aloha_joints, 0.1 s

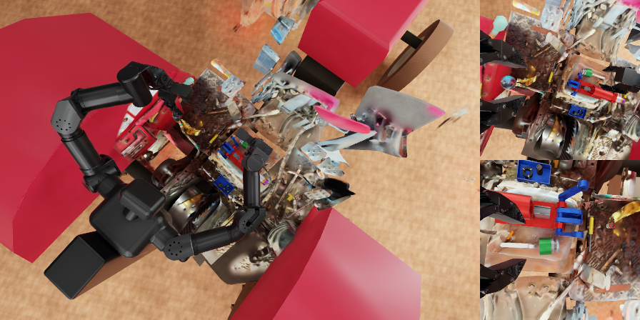R joints -81 -35 72 -79 2 39 87, 571 -156 225, 3 22 -98, 100 5 4, 65. L joints 23 149 47 -89 72 53 -73, 467 173 488, 4 -25 -97, -96 -28 3, 52. Camera 324 -289 1586, 12 10 -99, 66 -76 0
[0.406, 2.594, 0.821, -1.558, 1.265, 0.918, -1.266, 0.51, -1.417, -0.608, 1.250, -1.387, 0.036, 0.675, 1.510, 0.63]

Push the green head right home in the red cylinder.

[0.406, 2.594, 0.821, -1.558, 1.265, 0.918, -1.266, 0.51, -1.425, -0.551, 1.276, -1.276, 0.003, 0.615, 1.491, 0.64]
